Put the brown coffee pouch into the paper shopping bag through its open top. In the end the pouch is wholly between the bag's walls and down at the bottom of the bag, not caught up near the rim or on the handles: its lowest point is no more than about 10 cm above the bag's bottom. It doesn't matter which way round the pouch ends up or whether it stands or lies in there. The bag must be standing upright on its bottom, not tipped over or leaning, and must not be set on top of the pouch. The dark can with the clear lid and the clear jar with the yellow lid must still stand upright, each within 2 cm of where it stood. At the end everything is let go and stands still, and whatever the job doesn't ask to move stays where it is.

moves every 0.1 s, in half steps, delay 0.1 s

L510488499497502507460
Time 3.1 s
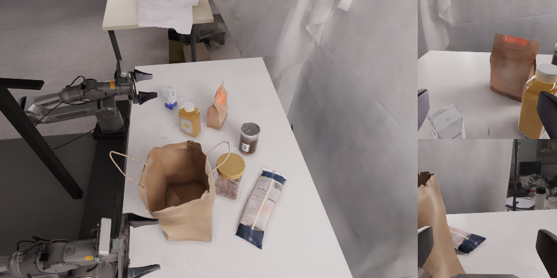C550 R467670308599508513512512401100 L443678465595513527526508404100

L518476495494504513460
L542458494487506524469
L560448493484506531488
L574452493482504531500
L580460494482502531500
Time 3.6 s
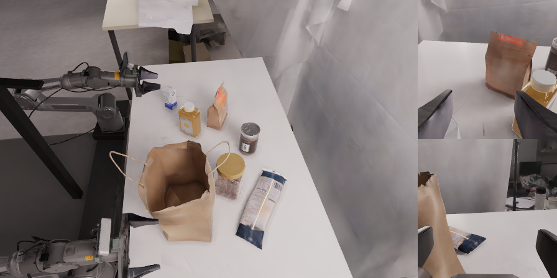C550 R467670308599508513512512401100 L449672465593528523522506403055

L570472494486500526500
L570476496488494526500
L574478497488490528500
L573480500488488526500
L575488499486482526500
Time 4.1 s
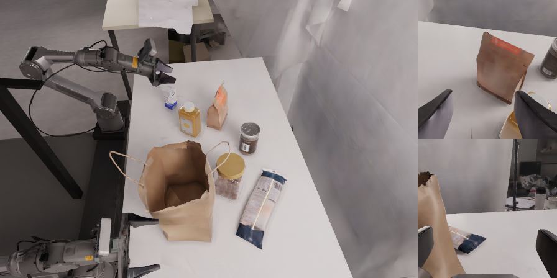C550 R467670308599508513512512401100 L464665464585548521524500403055

L579496499484478529500
L557500500489482520500
L552506498489478520500
L558512496487472522500
L566510496487464520500
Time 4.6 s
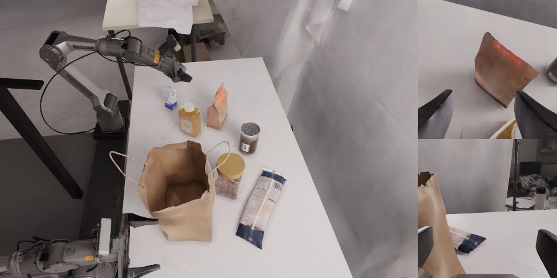C550 R467670308599508513512512401100 L478664464572564526537497407055

L566512498486460516500
L565506501489456510500
L563500503490454503500
L559500504490454497500
L557502504489454495500
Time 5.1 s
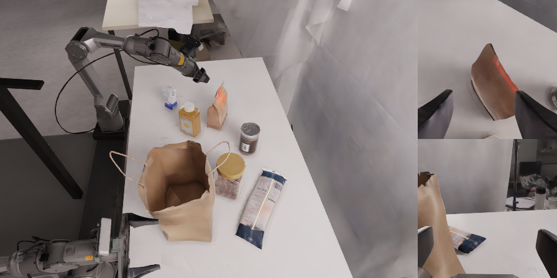C550 R467670308599508513512512401100 L492666463556573539562493422055

L551512501489454494500
L542520498491458495500
L530520498493468497500
L520520499496476499500
L514518498496480499500
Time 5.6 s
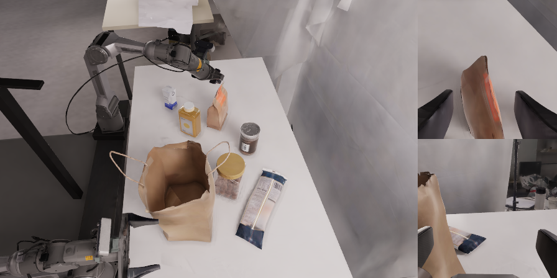C550 R467670308599508513512512401100 L502669463546575548581486443055

L512518496498484498500
L510518497498486500500
L510516497498488500500
L510514497498488500500
L508514497498488500500
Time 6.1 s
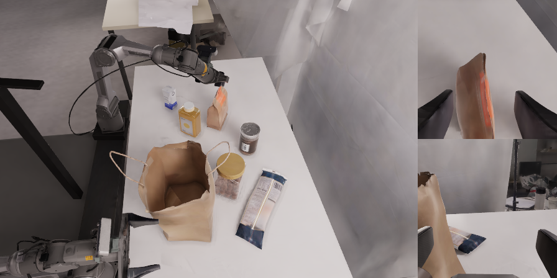C550 R467670308599508513512512401100 L504673462542576550586484452055

L508512497498490500500
L504508497
L502504498
hold
hold
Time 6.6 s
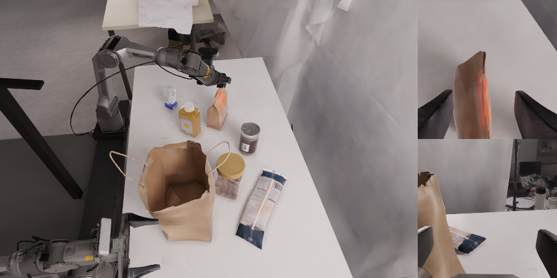C550 R467670308599508513512512401100 L505674462540576551588483456055

L505512503503498504500
L507522509501498508500
L511534519502498512500
L511538523502498514500
L509538523502498514500
L506526515499498510500
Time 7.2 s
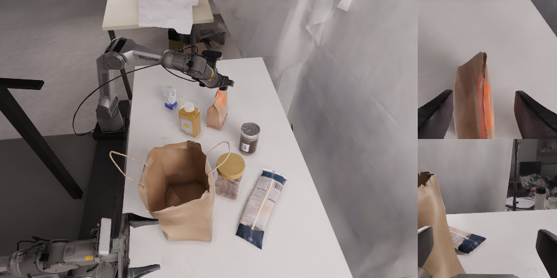C550 R467670308599508513512512401100 L508680464536578552589488457055

L504520512499498508500
L504516512501498506500
L504518512501498506500
L504518512501498506500
L504516512501498506500
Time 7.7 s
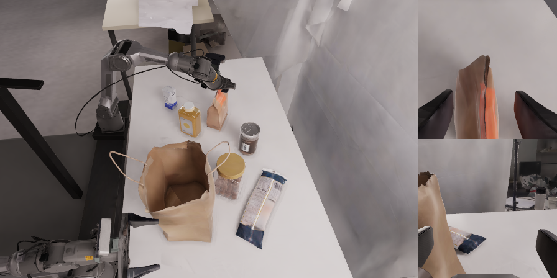C550 R467670308599508513512512401100 L509684467531579552590492458055

L504514512501498506500
L502514512
L499512508
L499508504
L500506502
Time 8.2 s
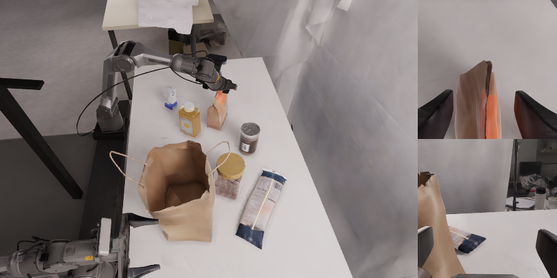C550 R467670308599508513512512401100 L509686469529579553591494459055

L500506502
L500504502
hold
hold
hold
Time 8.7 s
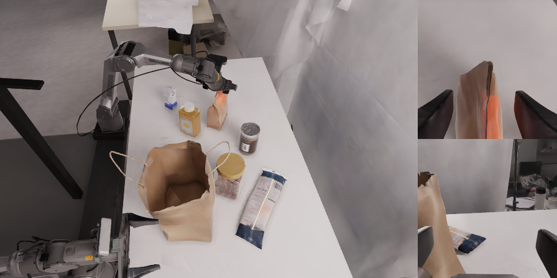C550 R467670308599508513512512401100 L509687469528580553591495459055

hold
L500500500500498500460
L500498500500498500460
L498498500500498500460
L498498500500498500478
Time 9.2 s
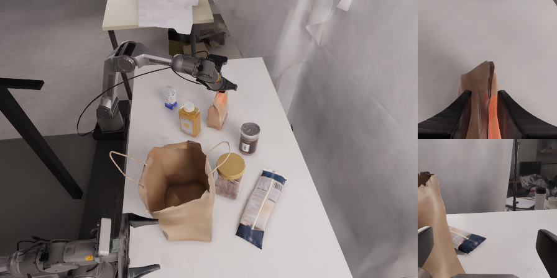C550 R467670308599508513512512401100 L510687469528580553591495459019

L498498500500500500484
L500496500500500500486
L500496500500500500486
L500496500500500500486
L502490500500500498490
L504484499499502496490
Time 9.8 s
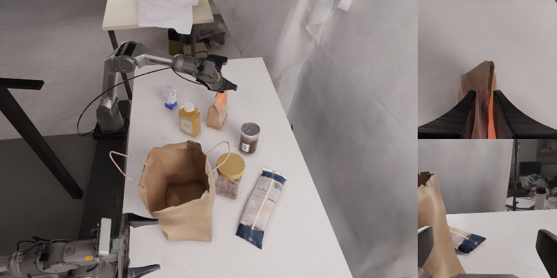C550 R467670308599508513512512401100 L509687469528580553591495460014

L514464498499506492490
L521442495500510486490
L529412492503516479490
L533392489504518475490
L532378483506522473490
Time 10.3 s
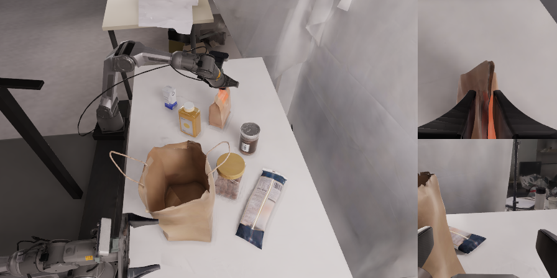C550 R467670308599508513512512401100 L512681468533579551589491456014

L529374480508524473490
L520408483505518479490
L510442488504512485490
L505468495503506490490
L505476495503504492490
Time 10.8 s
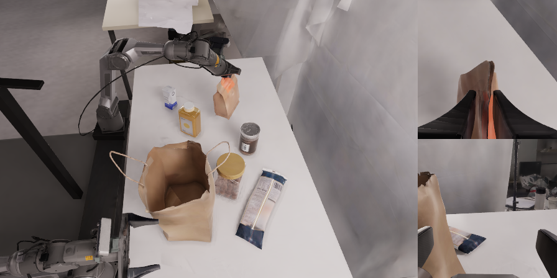C550 R467670308599508513512512401100 L515666466546574549584484448014

L507476495501504492490
L505476495501504492490
L506478497503504492490
L506482497501504494490
L506490499
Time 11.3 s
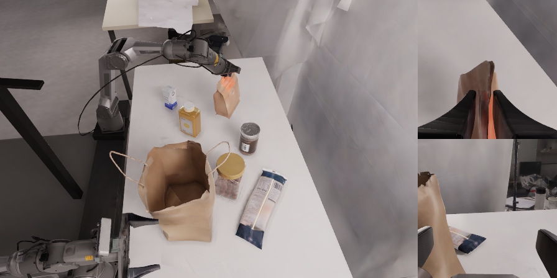C550 R467670308599508513512512401100 L515664466548573549583482447014

L504498501
hold
hold
L506482487501508496490
L510466470503516493490
